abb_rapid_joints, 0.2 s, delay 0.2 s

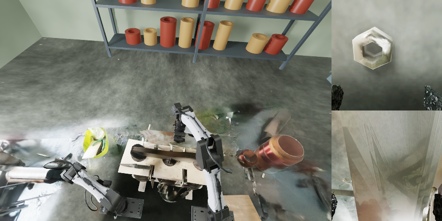R joints 25 133 118 -75 -1 115, 408 -33 69, -1 1 -100, -100 0 1, 94. L joints 67 185 76 20 -1 -20, 103 468 -389, 0 0 -100, 100 -4 0, 81. Camera -41 27 889, 62 4 -79, 10 -99 3
T_ROB_R: MoveAbsJ [25.2,133.0,117.7,-74.5,-0.8,114.8], vmax, fine, tool0;
T_ROB_R: g_MoveTo 94.0;
T_ROB_L: MoveAbsJ [66.8,185.0,75.9,19.7,-0.9,-20.4], vmax, fine, tool0;
T_ROB_L: g_MoveTo 81.2;

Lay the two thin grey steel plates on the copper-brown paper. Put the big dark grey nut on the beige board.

T_ROB_R: MoveAbsJ [25.2,133.1,117.7,-74.5,-0.8,114.8], vmax, fine, tool0;
T_ROB_L: MoveAbsJ [70.7,185.5,82.7,12.3,-0.7,-14.4], vmax, fine, tool0;
T_ROB_L: g_MoveTo 81.1;
